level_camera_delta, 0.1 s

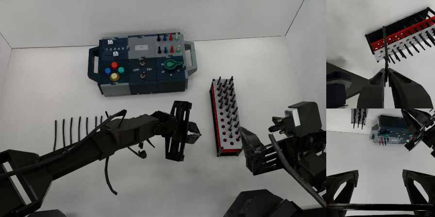R 188 545 218, -30 57 77, -95 -6 -32, 71. L 77 739 277, 57 80 19, 18 -35 92, 3. Camera 931, -2 90 43, 100 2 0

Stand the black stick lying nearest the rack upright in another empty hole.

R500500500500500500500 L548475498484490492497
